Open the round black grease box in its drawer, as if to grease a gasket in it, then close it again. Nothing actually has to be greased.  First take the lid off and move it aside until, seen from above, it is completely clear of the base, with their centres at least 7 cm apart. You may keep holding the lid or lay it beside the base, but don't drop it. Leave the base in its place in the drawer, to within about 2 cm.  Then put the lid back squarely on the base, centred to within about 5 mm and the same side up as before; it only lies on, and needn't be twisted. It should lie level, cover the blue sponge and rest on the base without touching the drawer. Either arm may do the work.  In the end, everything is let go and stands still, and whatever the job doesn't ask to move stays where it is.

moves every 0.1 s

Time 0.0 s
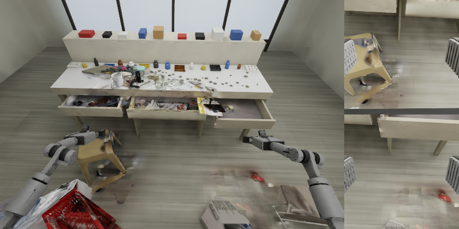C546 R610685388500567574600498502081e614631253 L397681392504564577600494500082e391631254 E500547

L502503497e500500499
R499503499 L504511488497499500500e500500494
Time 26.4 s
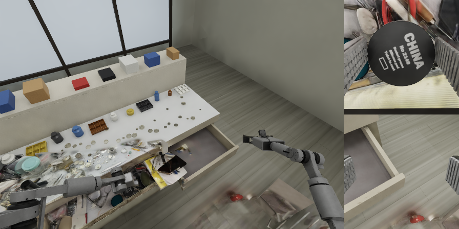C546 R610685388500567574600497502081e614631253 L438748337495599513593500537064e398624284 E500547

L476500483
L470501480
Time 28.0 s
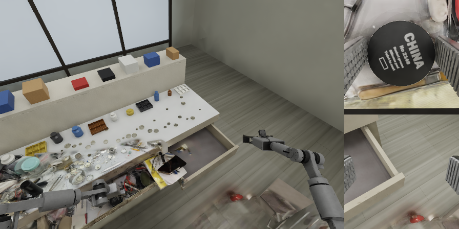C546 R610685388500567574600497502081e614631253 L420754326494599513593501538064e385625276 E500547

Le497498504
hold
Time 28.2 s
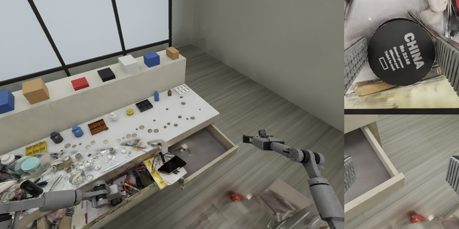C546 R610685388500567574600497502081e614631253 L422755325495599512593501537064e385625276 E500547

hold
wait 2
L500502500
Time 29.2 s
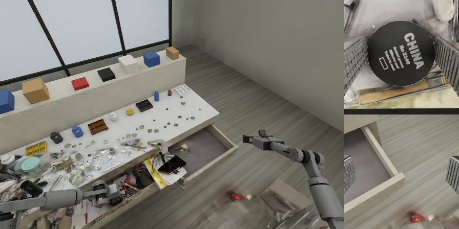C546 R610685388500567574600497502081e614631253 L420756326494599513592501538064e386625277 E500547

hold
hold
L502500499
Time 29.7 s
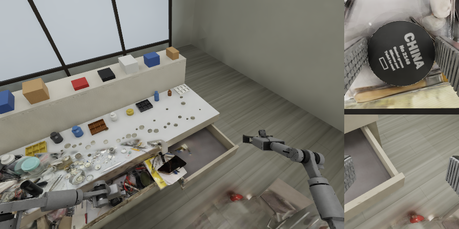C546 R610685388500567574600497502081e614631253 L421756326494599513593500538064e386625277 E500547

L503500498
hold
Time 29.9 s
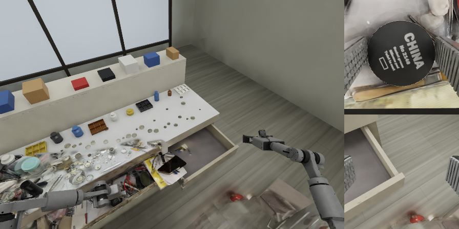C546 R610685388500567574600497502081e614631253 L421756326494599513593500537064e387625276 E500547

hold
hold
hold
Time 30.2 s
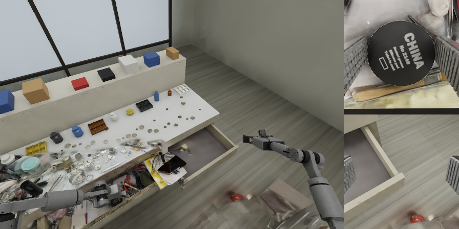C546 R610685388500567574600497502081e614631253 L421756326494599513593500538064e387625276 E500547

L500500500500500500517
L500500500500500500517
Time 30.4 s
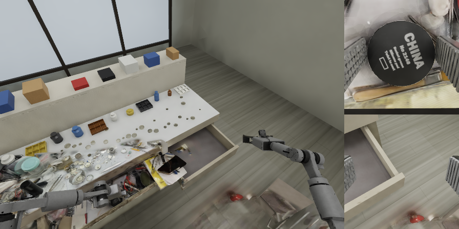C546 R610685388500567574600497502081e614631253 L421756326494599513593501538071e387625276 E500547

L500500500500500500514
L500500500500500500505
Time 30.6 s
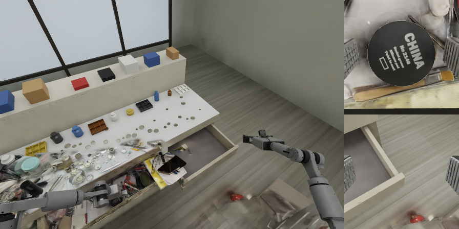C546 R610685388500567574600497502081e614631253 L421756326494599513593501538079e387625276 E500547

hold
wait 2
L500493500
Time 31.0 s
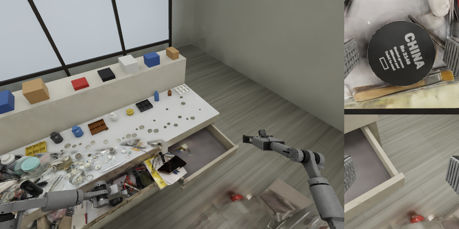C546 R610685388500567574600497502081e614631253 L422756326494599513593501537079e386625276 E500547

L500485500
L501470500
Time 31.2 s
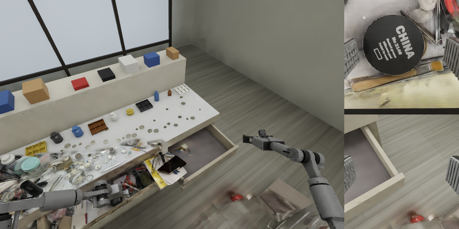C546 R610685388500567574600497502081e614631253 L423751325494599513593501537079e383625276 E500547

L500458500
L503451495504500501500
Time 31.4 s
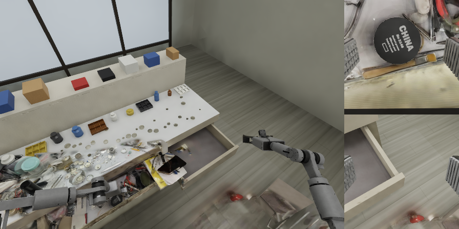C546 R610685388500567574600497502081e614631253 L423741325494599514593501537079e377623275 E500547

L506448491508500502500
L512453481509501503500
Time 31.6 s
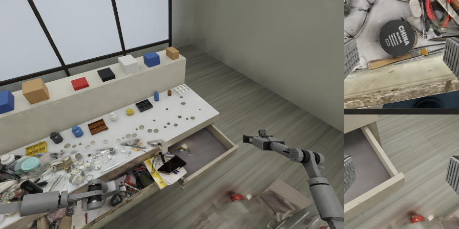C546 R610685388500567574600497502081e614631253 L425730323491597521593500537079e373623271 E500547

L516459476510501504500
L520469469509500503500
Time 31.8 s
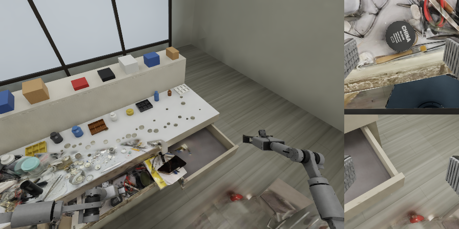C546 R610685388500567574600497502081e614631253 L426722319487595529593501537079e373624266 E500547

L522475466508500503500
L513488479504501502500
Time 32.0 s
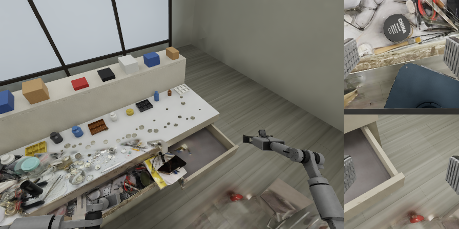C546 R610685388500567574600497502081e614631253 L432718312486593533593501537079e375626261 E500547

L506498493e504503490
Le502501494
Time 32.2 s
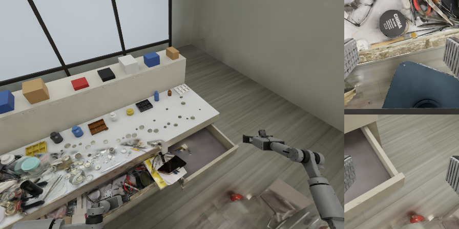C546 R610685388500567574600497502081e614631253 L432717312486593534593500537079e376626259 E500547

hold
hold
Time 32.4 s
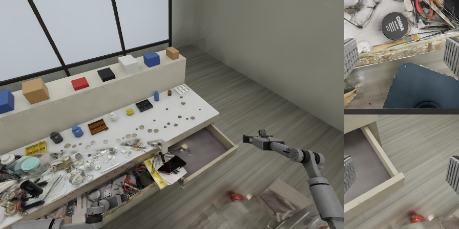C546 R610685388500567574600497502081e614631253 L431717312486593534593500537079e376626259 E500547

hold
hold
